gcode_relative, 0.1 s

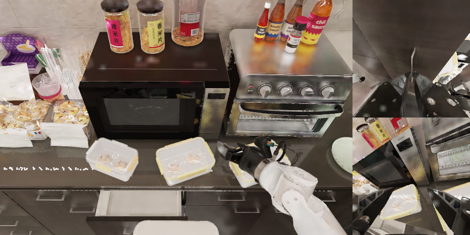R 470 -169 197, 81 42 -41, 23 -87 -43, 76. L 273 138 -111, 82 -54 -22, 26 0 97, 3. Camera 0 3 854, 66 1 -75, 2 -100 1

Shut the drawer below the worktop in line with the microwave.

T1 G91 G1 X0.0 Y0.0 Z0.0 A0.0 B0.0 C0.0 S75.4
T2 G91 G1 X14.5 Y0.7 Z0.0 A0.0 B0.0 C0.0 S0.0
